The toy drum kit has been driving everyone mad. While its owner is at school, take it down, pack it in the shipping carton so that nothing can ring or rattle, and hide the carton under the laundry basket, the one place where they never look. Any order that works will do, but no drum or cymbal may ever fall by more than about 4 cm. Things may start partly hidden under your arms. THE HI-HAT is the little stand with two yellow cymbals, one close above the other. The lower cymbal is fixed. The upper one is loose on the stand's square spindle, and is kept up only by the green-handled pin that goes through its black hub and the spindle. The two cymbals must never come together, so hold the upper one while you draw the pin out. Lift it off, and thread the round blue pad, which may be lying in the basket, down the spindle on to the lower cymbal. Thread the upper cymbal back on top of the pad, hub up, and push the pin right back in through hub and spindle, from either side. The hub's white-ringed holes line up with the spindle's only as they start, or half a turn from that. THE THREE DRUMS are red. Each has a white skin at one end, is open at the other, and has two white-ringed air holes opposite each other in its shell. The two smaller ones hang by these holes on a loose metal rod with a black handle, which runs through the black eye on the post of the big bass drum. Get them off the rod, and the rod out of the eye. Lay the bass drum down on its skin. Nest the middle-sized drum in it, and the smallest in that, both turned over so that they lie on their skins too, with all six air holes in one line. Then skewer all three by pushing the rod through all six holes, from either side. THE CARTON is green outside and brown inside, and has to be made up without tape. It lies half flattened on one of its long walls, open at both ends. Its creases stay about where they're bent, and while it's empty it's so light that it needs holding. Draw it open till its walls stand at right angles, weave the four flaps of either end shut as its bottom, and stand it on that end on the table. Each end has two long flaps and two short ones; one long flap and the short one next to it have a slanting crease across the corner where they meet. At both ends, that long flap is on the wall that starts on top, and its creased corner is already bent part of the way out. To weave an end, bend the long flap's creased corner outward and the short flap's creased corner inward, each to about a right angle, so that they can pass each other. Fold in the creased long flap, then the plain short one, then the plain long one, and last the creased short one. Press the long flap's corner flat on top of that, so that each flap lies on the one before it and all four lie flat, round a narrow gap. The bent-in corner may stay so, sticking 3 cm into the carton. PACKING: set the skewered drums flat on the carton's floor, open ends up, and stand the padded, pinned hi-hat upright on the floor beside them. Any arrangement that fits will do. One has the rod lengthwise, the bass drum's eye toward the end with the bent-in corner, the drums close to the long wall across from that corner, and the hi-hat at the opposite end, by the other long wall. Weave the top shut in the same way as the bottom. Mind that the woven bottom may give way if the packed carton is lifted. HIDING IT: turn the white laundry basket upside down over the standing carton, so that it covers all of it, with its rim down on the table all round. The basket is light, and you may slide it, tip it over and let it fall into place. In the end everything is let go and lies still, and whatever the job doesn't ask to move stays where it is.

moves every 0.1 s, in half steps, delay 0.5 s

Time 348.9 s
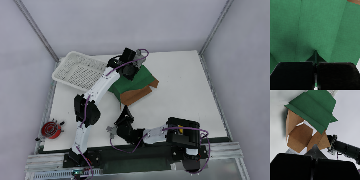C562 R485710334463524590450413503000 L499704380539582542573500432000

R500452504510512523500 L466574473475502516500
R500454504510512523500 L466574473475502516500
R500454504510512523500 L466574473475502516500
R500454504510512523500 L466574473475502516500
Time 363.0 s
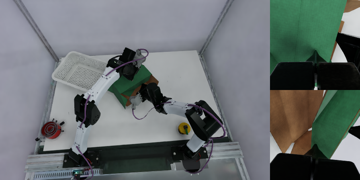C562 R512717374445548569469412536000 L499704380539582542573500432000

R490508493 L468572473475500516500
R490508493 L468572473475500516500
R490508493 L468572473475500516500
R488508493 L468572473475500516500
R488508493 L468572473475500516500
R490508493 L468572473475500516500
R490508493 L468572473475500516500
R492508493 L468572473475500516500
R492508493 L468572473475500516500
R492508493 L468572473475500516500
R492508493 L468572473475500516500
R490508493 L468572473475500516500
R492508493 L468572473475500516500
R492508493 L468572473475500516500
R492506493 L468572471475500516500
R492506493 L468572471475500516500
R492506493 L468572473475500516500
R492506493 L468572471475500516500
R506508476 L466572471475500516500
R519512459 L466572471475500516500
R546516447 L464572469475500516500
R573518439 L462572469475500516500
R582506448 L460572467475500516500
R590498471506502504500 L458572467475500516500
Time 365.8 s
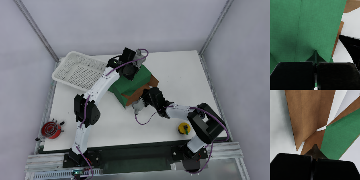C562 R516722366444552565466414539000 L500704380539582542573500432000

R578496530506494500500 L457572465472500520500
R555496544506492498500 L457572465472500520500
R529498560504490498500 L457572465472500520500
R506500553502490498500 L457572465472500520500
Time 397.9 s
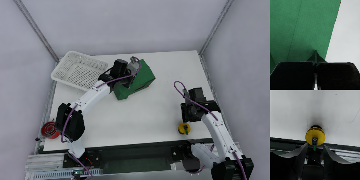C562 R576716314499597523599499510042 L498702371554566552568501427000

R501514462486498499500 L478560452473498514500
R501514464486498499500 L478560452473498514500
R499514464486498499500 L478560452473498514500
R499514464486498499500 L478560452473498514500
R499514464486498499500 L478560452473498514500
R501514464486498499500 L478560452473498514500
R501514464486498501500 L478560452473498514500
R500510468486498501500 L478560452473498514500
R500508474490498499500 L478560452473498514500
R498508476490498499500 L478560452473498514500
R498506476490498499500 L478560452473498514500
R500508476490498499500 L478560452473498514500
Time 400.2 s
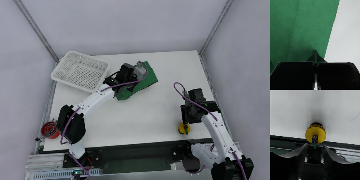C562 R576717312499598520599499511042 L504704364549569553567509426000

R499504492 L482532475524486548500
R499502492 L490522479529488544500
R501502492 L497510482531488540500
R500502494 L503500486533490537500
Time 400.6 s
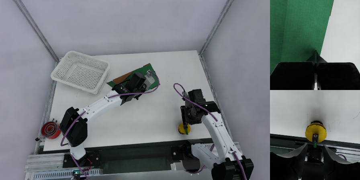C562 R576717310499598518599499511042 L508707356537573558564525428000

R500502494 L507496486535490535500
R500502494 L515490493536490529500
R500502494 L522480498536490525500
R500502494 L532470504535490521500
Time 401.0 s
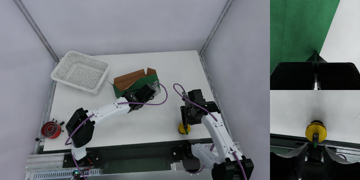C562 R576717310499598518599499512042 L508714350518575564558545432000

R500502494 L539462509535490517500
R500502494 L541462509533490515500
R500502496 L540468507531490516500
L538472505529488516500
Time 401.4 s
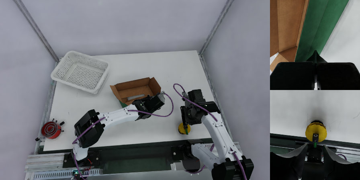C562 R576717310499598518599499512042 L510720345504569572548562438000

L536476503529488516500
L532478498525488514500
L526478498523490512500
L518474499519492508500
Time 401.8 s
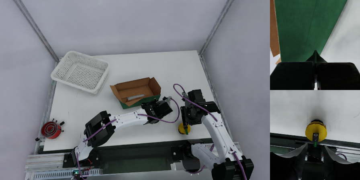C562 R576717309499599517599499512042 L516721344496561579540574445000

L508468503518492503500
L502464504516492499500
L504462504514494495500
L506466504513494493500
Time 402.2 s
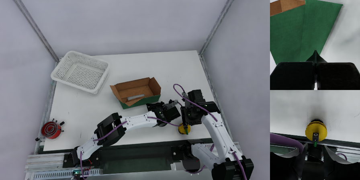C562 R576717309499599517599499512042 L523724344488554583533581452000

L508468505513496493500
L508468505513496493500
L508468505513496493500
L510468505513496493500
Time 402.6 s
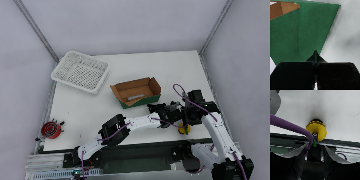C562 R576718309500599517599498511042 L524724343484551585529584454000

L510468505513496493500
L510468505513496493500
L510470505513496493500
L510470505513496493500
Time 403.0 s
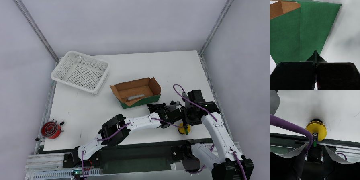C562 R576718309500599517599498511042 L523724343484551585529584455000

L510472505511496491500
L512474503511498491500
L514476503511498491500
L514476503511498491500
L514476503509498491500
L514476503509498491500
L514478503509498491500
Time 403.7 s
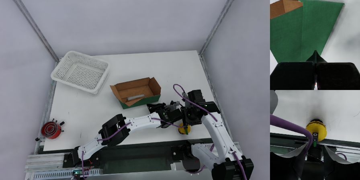C562 R576718309500599517599498511042 L523723344483550585528585456000

L514478503509498491500
L514478503509498491500
L514478503509498491500
L514478503509498491500
L514478503509498491500
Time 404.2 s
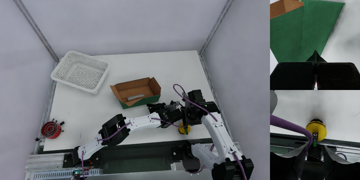C562 R576718309500599517599499511042 L523723344483549585528585456000

L514478503509498491500
L514480503509500491500
L514482503507500490500
L514484501507500490500
L516484501505500490500
L516486501505500490500
L516486501505502490500
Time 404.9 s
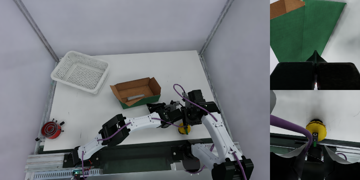C562 R576718309500599517599499511041 L523722344482549586528586457000

L516488501505502490500
L514488501505502490500
R512494507 L514488501505502490500
R527488514 L516488501505502490500
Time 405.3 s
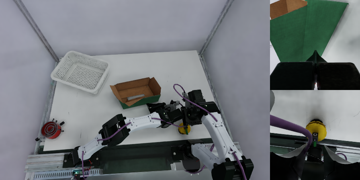C562 R576718309500599517599499511041 L522722344482548586528586458000

R546474528 L514488499505502490500
R567462543500494496500 L508490499
R565458545502490494500 L500490502
R554456552500486494500 L494490500500500498500
R544454558500484494500 L490488495498502498500
R537450561501486492500 L488488493496504498500
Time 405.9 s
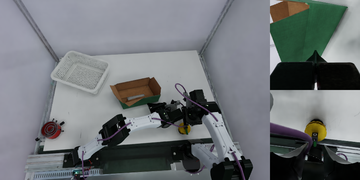C562 R577717309497599516600501508041 L524721344483547587531586459000

R527450568501490492500 L485486481495508492500
R517450569499492492500 L480480468491512489500
R508448573498494494500 L479468460487518483500
R508462553498496494500 L492460469489516481500
